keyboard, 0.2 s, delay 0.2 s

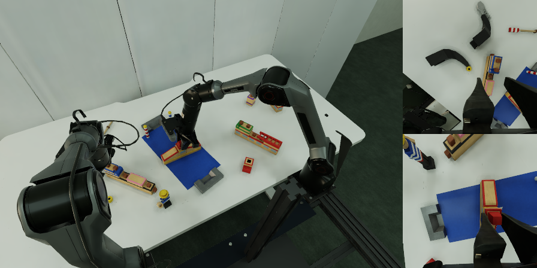R -73 735 551, -24 96 -14, -47 1 88, 31. L -305 649 388, -19 97 15, 23 -11 97, 50. Camera 804, 0 78 63, 100 0 0

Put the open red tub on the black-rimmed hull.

R> d1 r1 z19
